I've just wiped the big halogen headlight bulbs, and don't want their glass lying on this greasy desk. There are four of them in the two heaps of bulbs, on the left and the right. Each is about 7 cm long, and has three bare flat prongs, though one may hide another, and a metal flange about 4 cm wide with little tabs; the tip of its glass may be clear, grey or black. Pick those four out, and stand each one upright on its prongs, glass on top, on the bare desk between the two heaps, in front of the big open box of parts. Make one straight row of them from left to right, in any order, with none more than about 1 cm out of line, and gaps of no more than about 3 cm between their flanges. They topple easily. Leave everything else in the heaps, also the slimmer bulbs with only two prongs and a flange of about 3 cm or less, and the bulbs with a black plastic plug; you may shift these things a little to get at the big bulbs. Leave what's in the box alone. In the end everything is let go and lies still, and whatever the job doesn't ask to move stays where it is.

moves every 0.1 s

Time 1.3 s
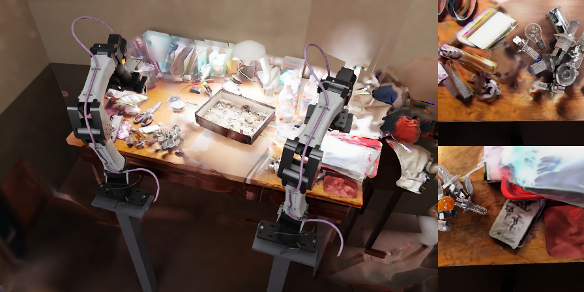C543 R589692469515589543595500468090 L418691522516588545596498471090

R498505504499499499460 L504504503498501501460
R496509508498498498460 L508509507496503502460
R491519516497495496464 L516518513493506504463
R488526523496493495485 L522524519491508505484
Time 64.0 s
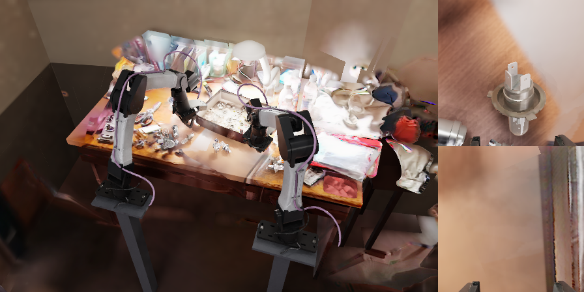C543 R535744498500594534581520445031 L465744535514599508551499414032

R475498514506469495500
R475498514506470495500
R475497514506469495500
R475497514506469495500
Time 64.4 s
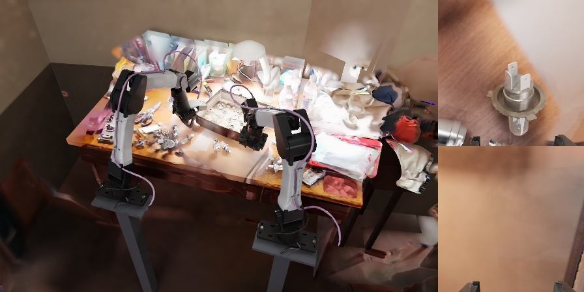C543 R530744500496593536592517466031 L465744535514599508551499414032

R476497513506469495500
R476498513506470495500
R476499512506470496500
R476499512507469496500
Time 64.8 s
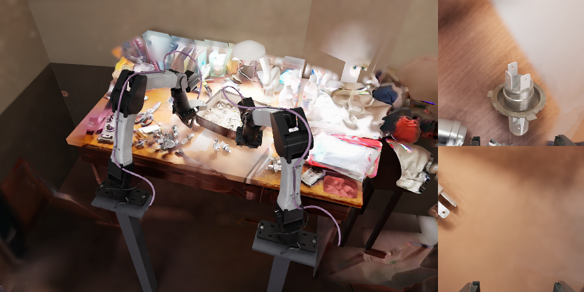C543 R525745503491593537599512495031 L465744535514599508551499414032

R476499511507469496500
R476499511507469496500
R476499511507469496500
R481498509506477498500
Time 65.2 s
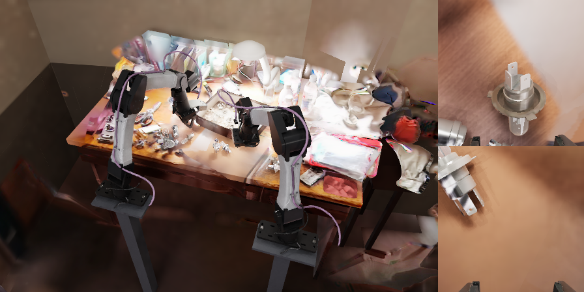C543 R521746505486592537598508519031 L465744535514599508551499414032

R482498507506478498500
R483499507505478498500
R483499507505479498500
R482500507505479498500
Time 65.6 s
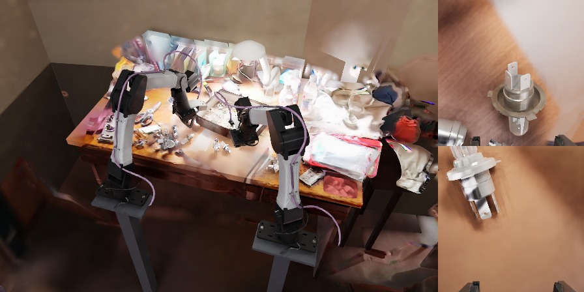C543 R518747506482592536592503538031 L465744535514599508551499414032

R483500506505478498500
R484499505505481499500
R485498505505484500500
R486498504504486501500
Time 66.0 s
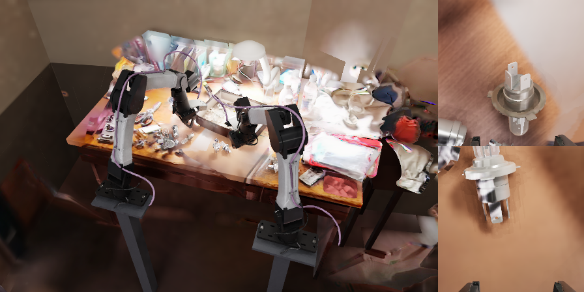C543 R517748507480592535586500552031 L465744535514599508551499414032

R487498504503490501500
R489498504503493502500
R490497503503495502500
R490497503502496502500
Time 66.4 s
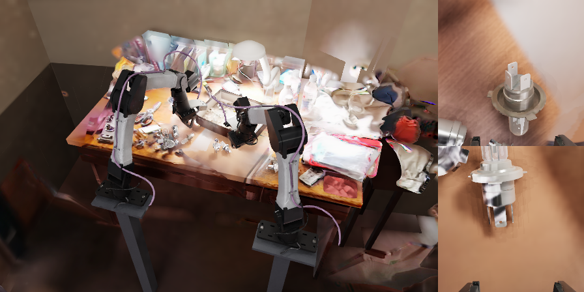C543 R516748507478591535583499555031 L465744535514599508551499414032

R490497502502496502500
R491497502502497502500
R494498502
R497499502
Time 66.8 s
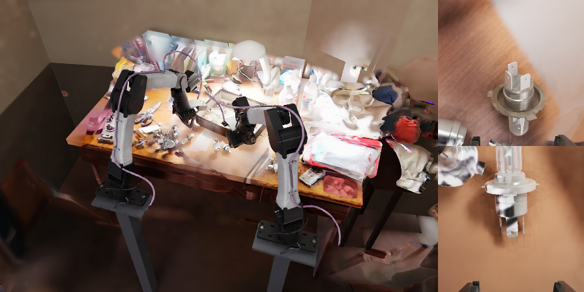C543 R514747508476590535582499558031 L465744535514599508551499414032

hold
hold
hold
hold
R499505502501499501500 L501504500
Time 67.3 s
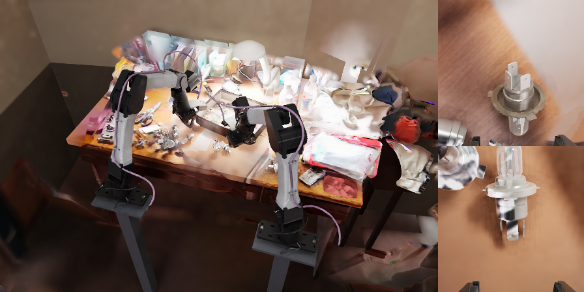C543 R513747508475590536581499558031 L465744535514599508551499414032

R497508505502498502500 L502509500
R493518509504497503500 L503520500501499499500
R490526511505496504500 L505530500
R493525507504497503500 L504528499
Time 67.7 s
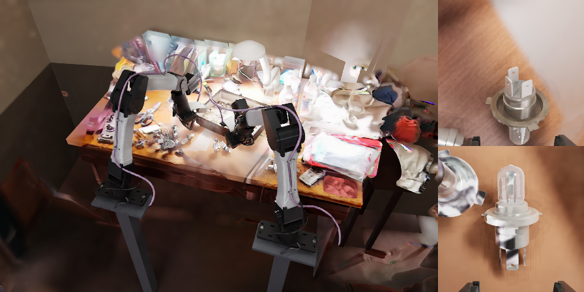C543 R511751511472588539580499560031 L465748535514599508551499414032

R494524506503498502500 L505527502
R493519507503499502500 L506523503
R493518507503499502500 L506524502
R495515503 L504520499
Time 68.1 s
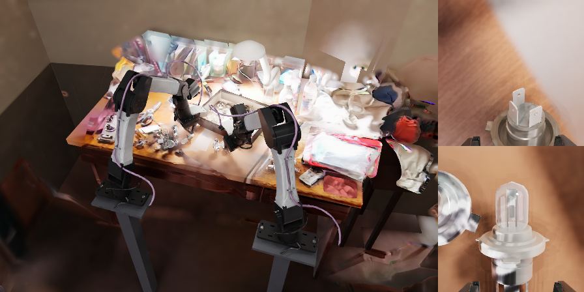C543 R509757514469586541579499561031 L466754536515599508552499415032

R497514501 L504518499
R498513500 L504515498
R498514500 L504516498
R498514499 L503517497
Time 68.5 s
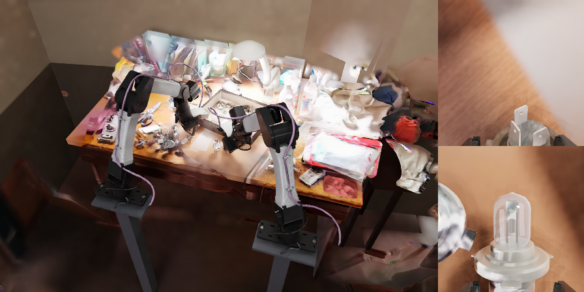C543 R508759516469585542579499562031 L467756537515598509552500415032

R498512499 L502516497
R498509501 L502515497
R498509502 L502515497
R498506501 L501513496
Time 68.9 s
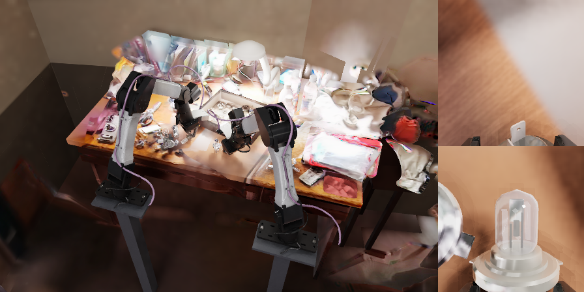C543 R507763516469586541578499562031 L468759538516598509552500415032

R498503501 L501511495
L500509495
L501508495
L500508495
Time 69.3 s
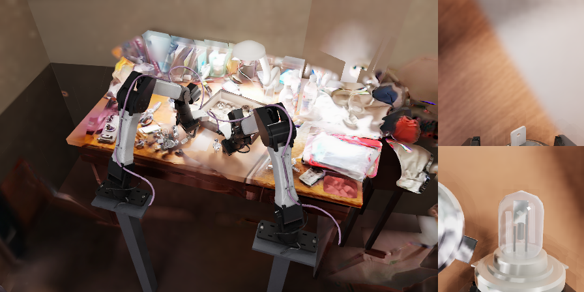C543 R507764516469586541578499562031 L468760538516598509552500415032

L500508495
L500507495
L500504497
hold
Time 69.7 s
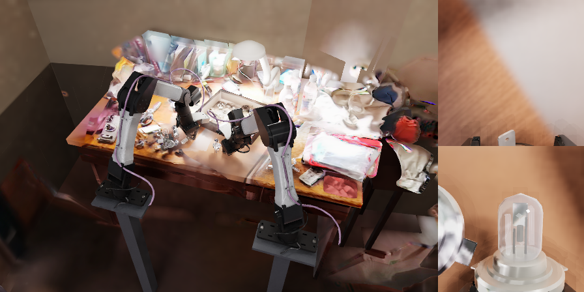C543 R507764516469586541578499562031 L468762536515599508552499415032

hold
R501500500500500500494 L500500501500499500494
R501500500500500500494 L500500500500499500494
R501500500500500500488 L500500500500499500488
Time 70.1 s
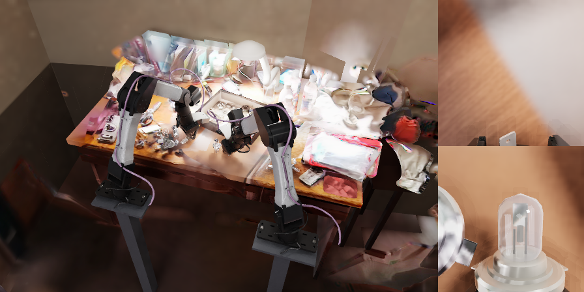C543 R507764516469586541579499562024 L468762536515598509553499415025

R501500500500500500488 L500500500500500500488
R501500500500500500488 L500500500500500500488
R501500500500500500489 L500500500500500500488
R501500500500500500494 L500500500500500500494
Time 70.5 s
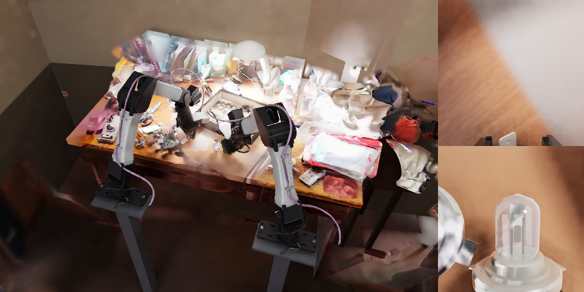C543 R507764516469586541579499562021 L468762536515598509553499415021

R501500500500500500494 L500500500500500500494
R501500500500500500494 L500500500500500500494
R501500500500500500504 L500500500500500500504
R501499499 L500498500
R502497499 L500495499
R503492496 L500486500
R505486494 L500477500
R507479491 L500463500
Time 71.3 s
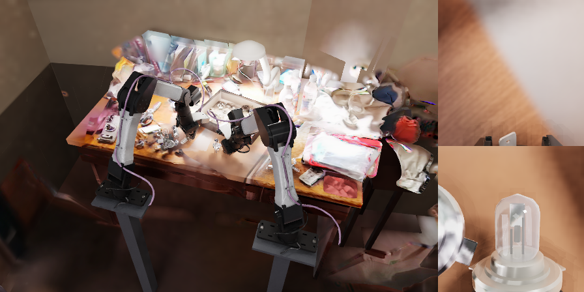C543 R507763516469586541579499562021 L467761536514599507553499415021

R509472488 L501451502
R508471488 L501450502
R507475488 L501453501502500498500
R507486489 L500465500
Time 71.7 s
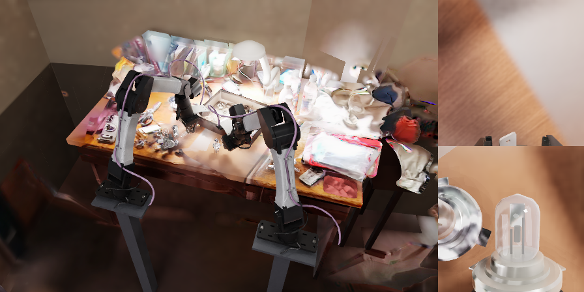C543 R507756515468585542579499562021 L468752537514599508553499415021

R507493490 L499476499
R506496491 L499481499
R505495493 L500481500
R504495493 L501481502503500498500
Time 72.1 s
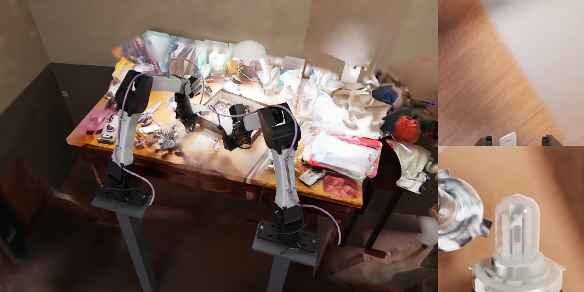C543 R508756514469586541579499562021 L467751536513599506553498415021

R504494493 L502481503503500498500
R504494495 L502482504504500497500
R502495497 L502486504503500498500
R501498499 L501493501
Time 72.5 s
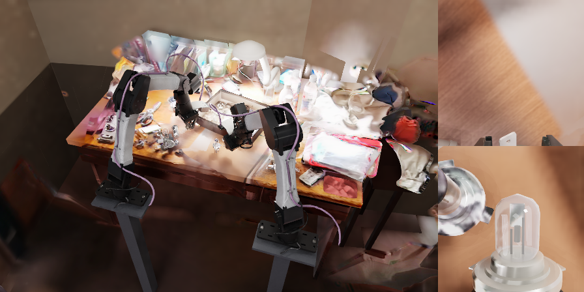C543 R509754513468586541578499562021 L468746537515598509553500415021

hold
L500503499
L500503500
L500503500
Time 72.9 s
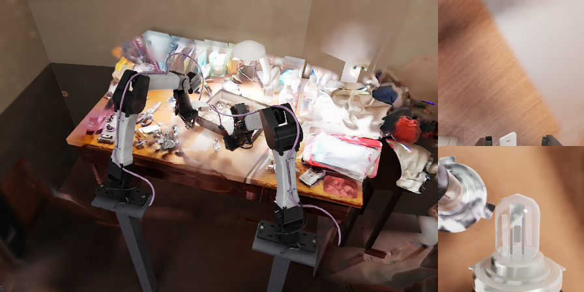C543 R509754512468586541578499562021 L468746536515599508553499415021

L500503500
L500503500
L500503500
L500503500
L500503500
L500503500
R506501500499501500500 L500502499500502501500
R512501500498503500500 L501501498501504501500
R525501493496507500500 L502498496503510504500
R535501486495511500500 L503495493504515505500
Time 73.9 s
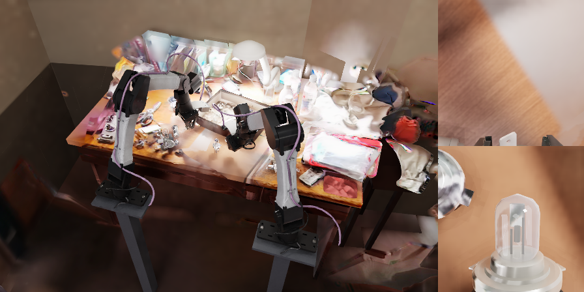C543 R513755511470587540580500559021 L468746536514599509549501413022

R535499474494515498500 L503492490505520507500
R530497468494517497500 L502490489506522508500
R520501472495517495500 L500488489507524509500
R514508477496516495500 L500486489508524509500
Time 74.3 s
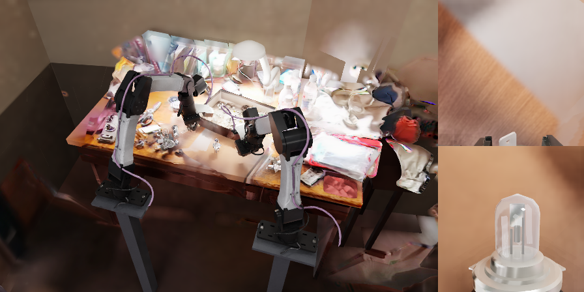C543 R523755502478589539588502547021 L471746533509599511530508405022

R508516486497512495500 L498485489508525509500
R504521492498508496500 L496486488508525509500
R502516501501505497500 L494490486508525510500
R501514506502504498500 L493495485507525511500
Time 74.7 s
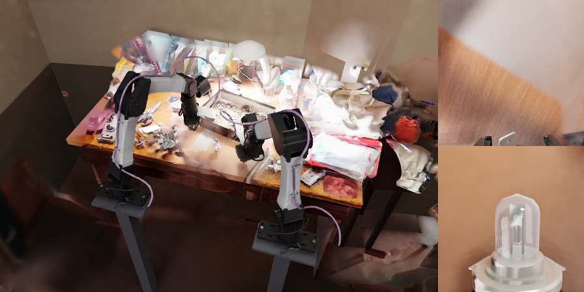C543 R524759499482591538591501541021 L472743530504599516505516401022

R500514505501503498500 L493497485507525511500
R500515503 L493498486507525511500
R500512502 L492498487507525511500
R500510501 L494498489508525510500
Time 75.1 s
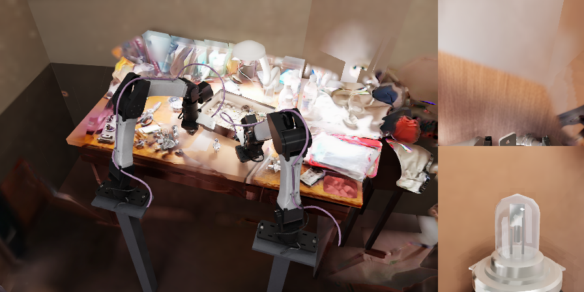C543 R524760499482590539591501540021 L471744524497598519479518404022

R500509501 L496498490508525510500
R500509500 L496499490508525510500
R500510500 L497500491508525510500
R500508499 L496501491508525510500
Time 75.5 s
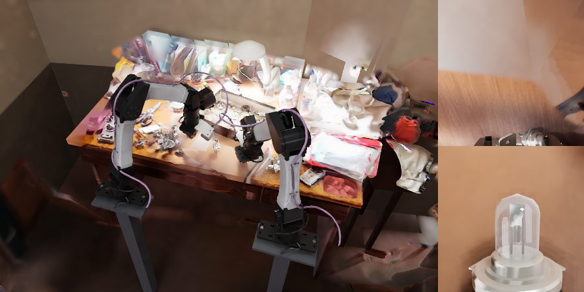C543 R524762499483591538592500540021 L471746520493596526455520413022

R501505500 L497501492508524510500
L497501492508524510500
L498501493508524510500
L498502493508524510500
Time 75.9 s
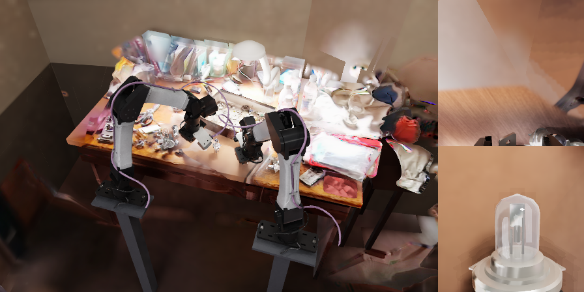C543 R524763500484591539592499539021 L471748517490594532433518428022

L499502493508524511500
L499502494508524511500
L499502494508524511500
L498503495509524511500
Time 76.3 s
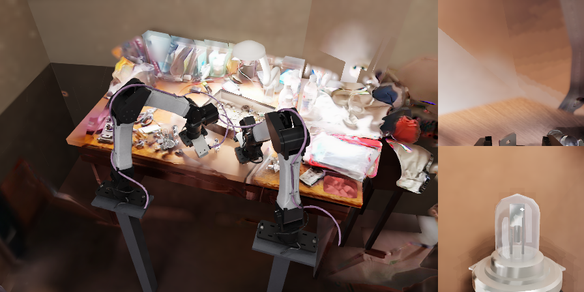C543 R524763500484591538592499539021 L471751514489591539416513447022

L498503496509524511500
L498504497508524511500
L499504498508524511500
L499505498508524511500
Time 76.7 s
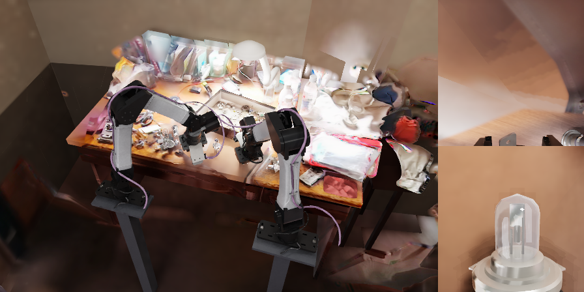C543 R524763500484591538592499539021 L471755511489588547405505468022

L499508499508521509500
L499510500507517507500
L499507502506511505500
L500506503505507503500
